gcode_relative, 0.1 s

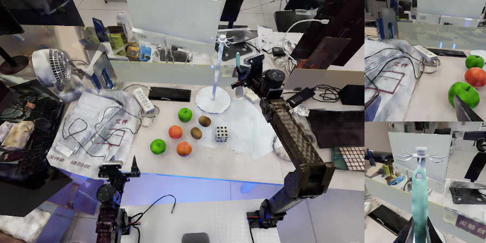R 521 -216 367, 92 37 -11, 38 -93 2, 15. L 243 287 160, 99 -6 -11, -6 -100 2, 88. Camera -82 30 934, 54 0 -84, -4 -100 -3

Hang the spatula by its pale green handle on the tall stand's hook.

T1 G91 G1 X-0.2 Y-1.0 Z-0.4 A-0.1 B-0.2 C-0.1 S0.0
